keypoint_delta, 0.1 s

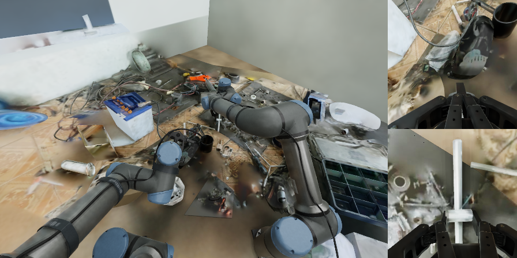R 188 872 912, -1 100 -1, -99 0 16, 42. L -102 702 475, -9 84 53, 94 25 -23, 0. Camera 894, 1 73 68, 100 -1 0

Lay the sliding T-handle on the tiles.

R501493501459501506538501493 L500500500496499501504501499
